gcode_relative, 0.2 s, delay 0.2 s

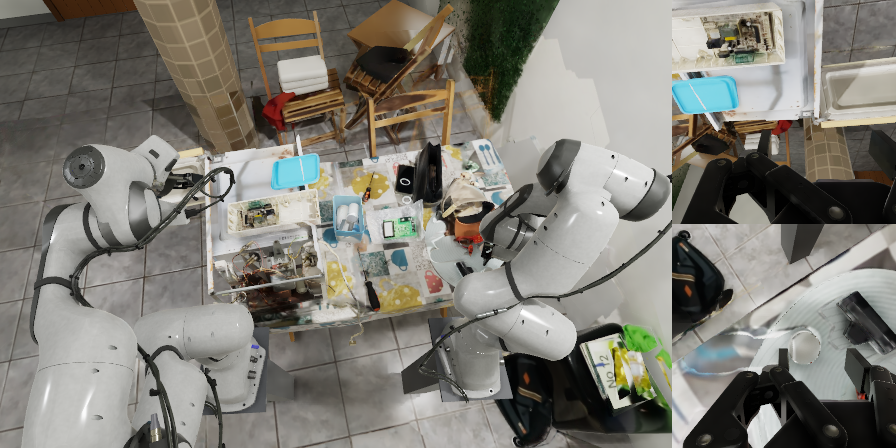R 282 -552 84, -20 10 -97, 43 90 0, 57. L 352 407 593, 49 -2 -87, -1 100 -3, 88. Camera -174 32 1330, 47 -1 -88, -5 -100 -2

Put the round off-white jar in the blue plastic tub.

T1 G91 G1 X0.5 Y0.0 Z0.2 A0.0 B0.0 C0.0 S56.5
T2 G91 G1 X0.0 Y0.0 Z0.0 A0.0 B0.0 C0.0 S88.8
